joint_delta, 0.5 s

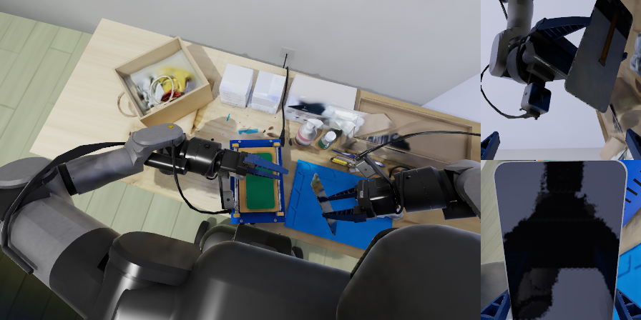R joints -26 -66 28 -116 66 -76 74, 199 -98 178, -36 71 -60, 65 -28 -71, 72. L joints -16 72 -49 -112 -10 -50 129, 237 57 233, 1 -100 0, 1 0 -100, 89. Camera 127 127 769, 21 5 -98, 27 -96 1

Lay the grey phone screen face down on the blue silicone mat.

R400445602422617497478483 L500500500500500500500501
